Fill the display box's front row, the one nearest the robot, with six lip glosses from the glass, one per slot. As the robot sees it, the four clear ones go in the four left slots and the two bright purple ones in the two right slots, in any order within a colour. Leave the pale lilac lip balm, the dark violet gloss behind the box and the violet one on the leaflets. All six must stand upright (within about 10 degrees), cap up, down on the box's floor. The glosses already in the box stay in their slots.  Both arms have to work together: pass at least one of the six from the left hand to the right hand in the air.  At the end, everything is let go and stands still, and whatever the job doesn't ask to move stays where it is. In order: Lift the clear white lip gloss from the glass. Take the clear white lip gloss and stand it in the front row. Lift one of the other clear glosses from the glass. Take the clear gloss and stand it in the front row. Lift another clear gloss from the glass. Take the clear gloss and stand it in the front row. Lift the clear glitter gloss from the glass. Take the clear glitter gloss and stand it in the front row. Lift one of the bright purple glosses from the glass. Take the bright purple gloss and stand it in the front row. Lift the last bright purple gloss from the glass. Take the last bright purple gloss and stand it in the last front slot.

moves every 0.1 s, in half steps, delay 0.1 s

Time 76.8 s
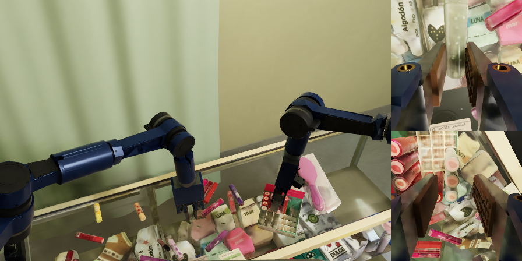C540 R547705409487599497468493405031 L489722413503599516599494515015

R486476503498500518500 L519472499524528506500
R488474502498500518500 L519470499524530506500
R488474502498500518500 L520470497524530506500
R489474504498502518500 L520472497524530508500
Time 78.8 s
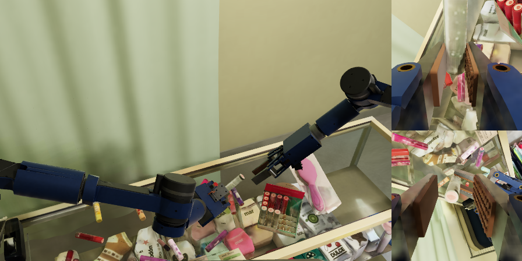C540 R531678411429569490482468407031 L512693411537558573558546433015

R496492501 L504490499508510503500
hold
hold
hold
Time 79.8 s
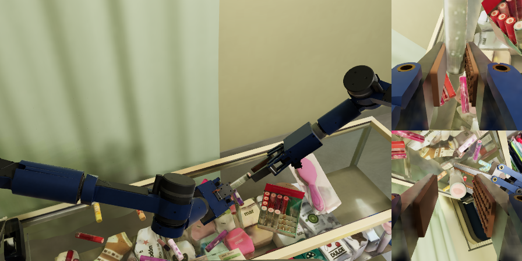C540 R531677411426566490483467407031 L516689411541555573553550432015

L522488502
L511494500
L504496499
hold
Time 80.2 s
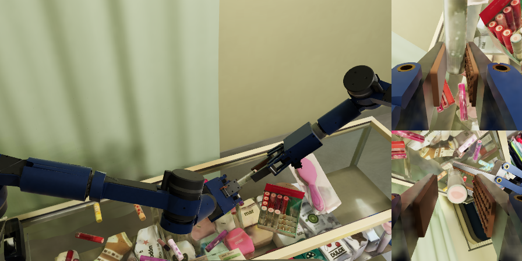C540 R531677411426566490483467407031 L520687412541555573553550432015

hold
hold
hold
R498500501500500500479
R497500499500500500479
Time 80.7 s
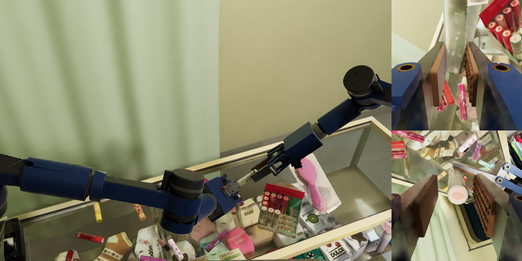C540 R531677411426566490483467407027 L520687411541555573553550432015

R500500500500500500486
R500500500500500500495
R500500500500500500495
R500500500500500500494
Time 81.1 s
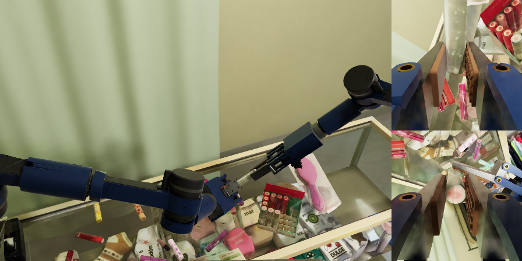C540 R531677411426566490483466407016 L520687412541555573553550432015

R500500500500500500504 L498500501500500500514
L500500500500500500514
L501500502500500500511
hold
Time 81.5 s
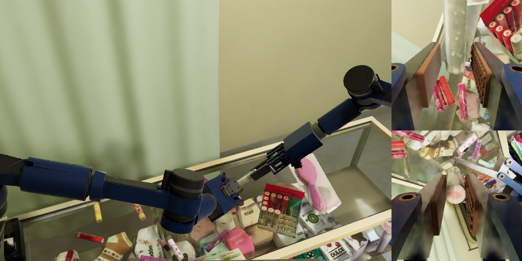C540 R531677411426566490483466407016 L520687412541555573553550432027

hold
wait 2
R516486503 L489488483
R531470503 L480474465
R523478504 L487480477
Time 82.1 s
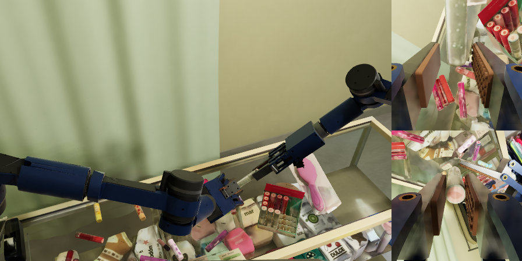C540 R533675411426566489483466407016 L519685409541555573553551432027

R508494503 L498494494
hold
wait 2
R500506494499500496500
R505522479497496486500
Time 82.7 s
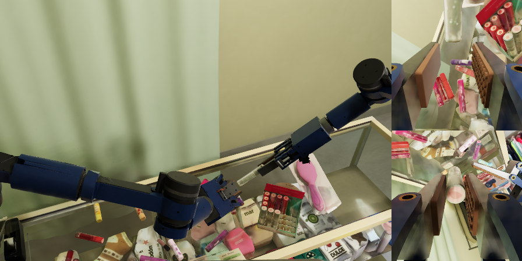C540 R535673412426567490482467407016 L518684407542555573553551432027

R512542463495490474500
R520556456494488462500
R530564456497490452500
R542560465502492448500
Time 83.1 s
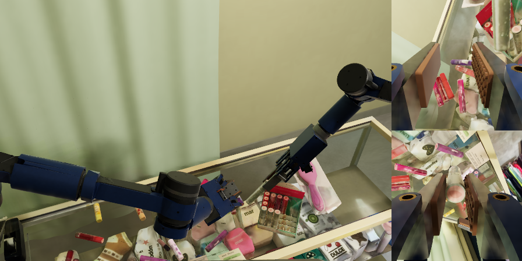C540 R540683405444581483479467408016 L518684407542555573553551432027

R550548481507494446500
R551534498512498446500
R547520510516500453500
R539508517517502461500
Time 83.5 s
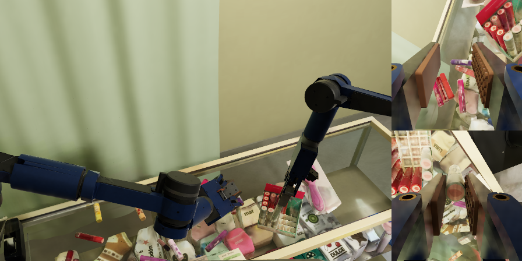C540 R551693402481597488471482406016 L518684407542555573553551432027

R528498517515502471500
R513496512511502483500
R504498505504500494500
hold
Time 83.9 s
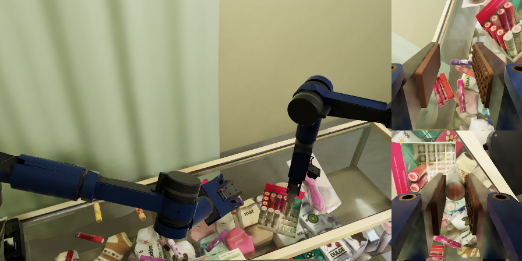C540 R556693405499600497467496406016 L518684407542555573553551432027

hold
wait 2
L496502501497498499500
L487510505492490495500
L473520508486482490500
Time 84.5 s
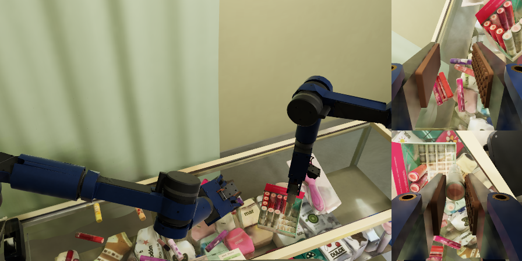C540 R556693405499600497467497406016 L517684407541556572554549432027

L459530509481474488500
L449538511475466484500
L440544510469460480500
L432550507465452477500
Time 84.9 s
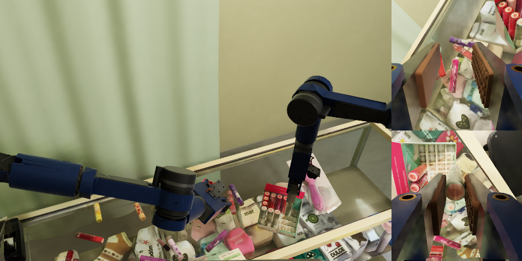C540 R556693405499600497467497406016 L508691408532564570573530439027

L425554501465444475500
L421556494463440476500
L420556487460436474500
L420554481460430474500
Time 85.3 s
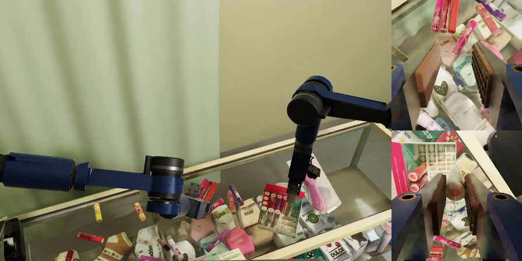C540 R556693405499600497467497406016 L492703408517578560596500472027

L422550476463428476500
L428548468464426477500
L432542462464426479500
L439536459467426480500
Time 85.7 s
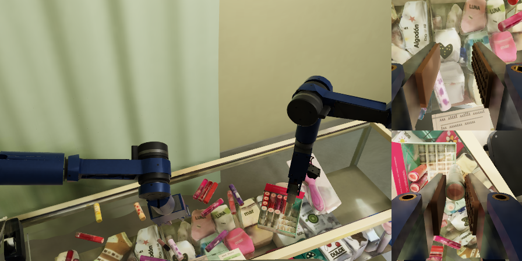C540 R556693405499600497467497406016 L476713402504591542594482529027

L448530458468426484500
L456524457471430485500
L463518458474436488500
L468514461475442490500
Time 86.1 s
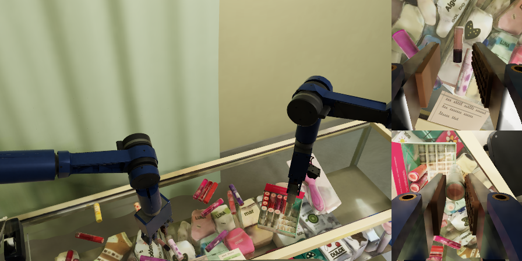C540 R556693405499600497467497406016 L466720392499598521562485577027

L476510464478448493500
L480506471481456494500
L487502477485464495500
L490502485489474498500
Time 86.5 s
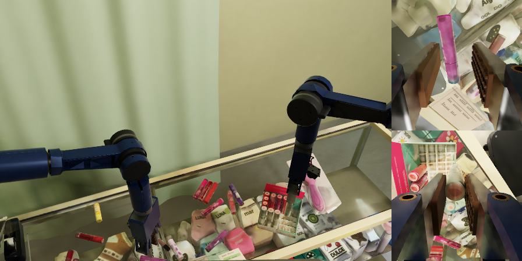C540 R556693405499600497467497406016 L461721385500600505529496596027

L495500491494486500500
hold
hold
hold
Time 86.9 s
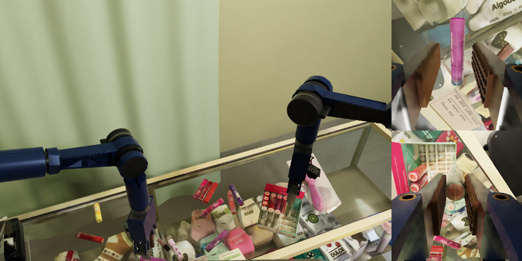C540 R556693405499600497467497406016 L460721384500600501520499598027

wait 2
R498508501 L500506500
R496516501503502501500 L500510500
R496518501 L500512500
R498514501502500499500 L500510500
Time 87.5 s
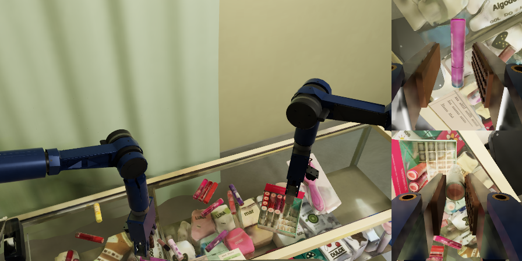C540 R555695405498600498467497406016 L460723383500600500519500598027

R499516503 L500506500
R499518503 L500504500
R498520501 L500504500
R498520501 L500506500
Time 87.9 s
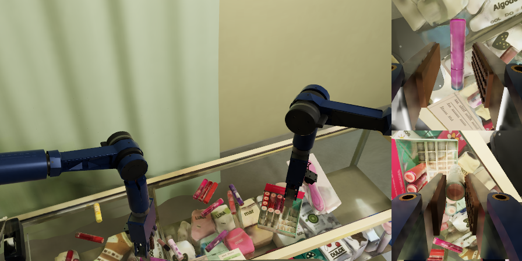C540 R555698405499600498467498406016 L460724383500600500519500598027

R500518500 L500506500
R500516500 L500504500
R501516502 L500504500
R501514502
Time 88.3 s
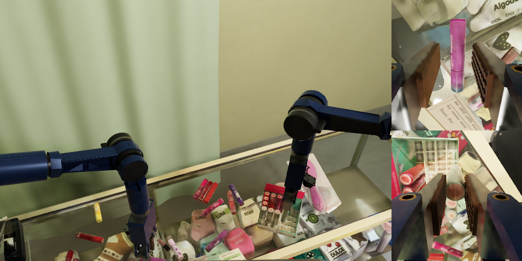C540 R555702406499600498467498406016 L460725384500600500519500598027

R498512501 L500504500
R498510501
R500510500 L500504500
R501510502 L500506500
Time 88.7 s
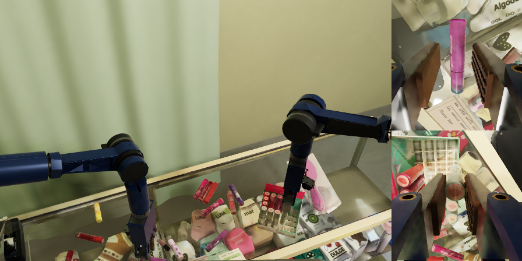C540 R555704406499600498467498406016 L460726384500600500519500598027

R501508502 L500508500
R498508501 L500508500
R498508501 L500506500
R500506500 L500504500
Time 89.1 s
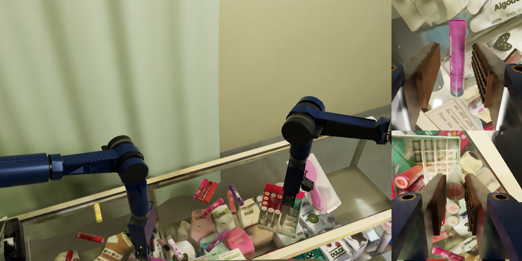C540 R555706406499600498467498406016 L460727384500600500519500598027

R500504500 L500504500
R498504501
R499504503 L500504500
R500506500 L500504500
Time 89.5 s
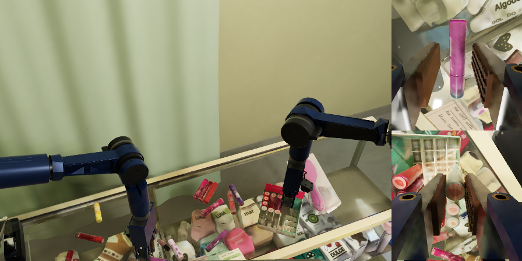C540 R555707406499600498467498406016 L460728384500600500519500598027

R500506500 L500504500
R500504500 L500504500
R500504500 L500504500
R499504503 L500504500
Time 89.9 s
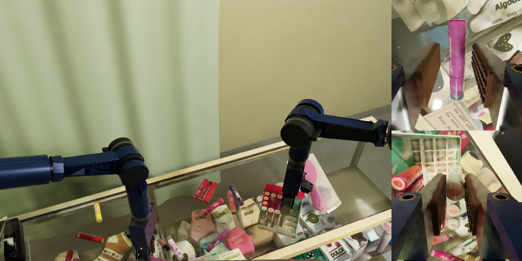C540 R555708406499600498467498406016 L460728384500600500519500598027

R499506503 L500504500
R500506500 L500504500
R500506500 L500504500
hold
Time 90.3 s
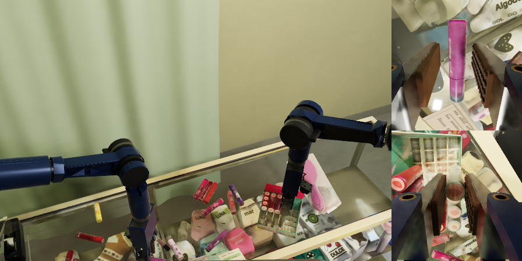C540 R555709407499600498467498406016 L460729384500600500519500598027

hold
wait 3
L501502502
R501504502 L501504502
R501504502 L500506500
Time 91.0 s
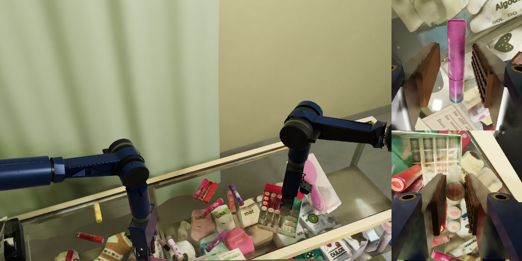C540 R555709407499600498467498406016 L460730384500600500519500598027

R501504502 L500506500
R501504502 L500504500
R500504500 L500504500
hold
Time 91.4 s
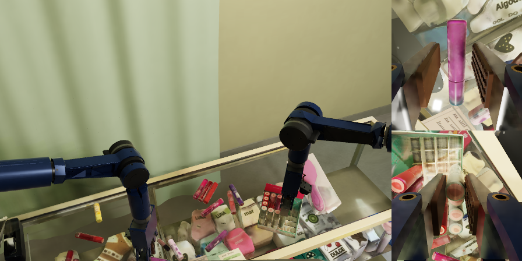C540 R555710407499600498467498406016 L460731384500600500519500598027

R500504500 L498502501
R500506500 L500504500
hold
R500502500 L501502502
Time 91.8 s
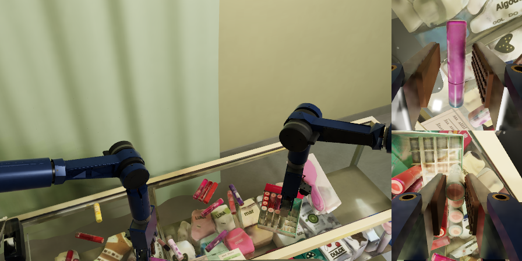C540 R555711407499600498467498406016 L460731384500600500519500598027

R500504500 L499502503
hold
R500504500 L500504500
R500504500
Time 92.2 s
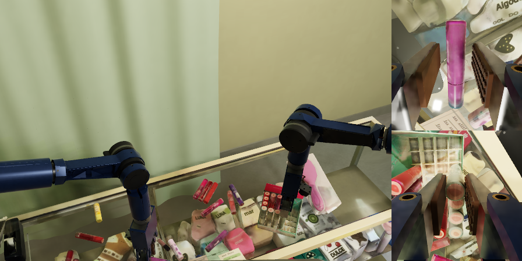C540 R555712407499600498467498406016 L460732384500600500519500598027

hold
R500502500 L500502500
R500504500 L500504500
hold
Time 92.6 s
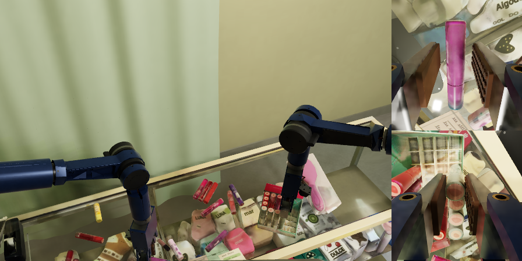C540 R555712407499600498467498406016 L460732384500600500519500598027

R500504500 L498504501
R497504499
R497502499
R500504500 L500502500
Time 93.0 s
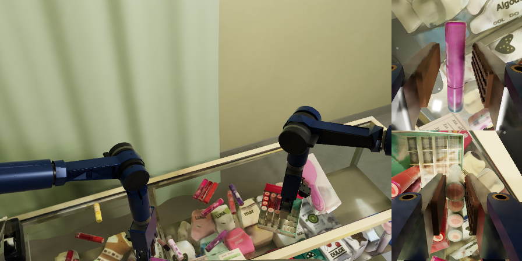C540 R555713407499600498467498406016 L460733384500600500519500598027

R500506500 L500504500
hold
R500502500 L499504498
R500504500
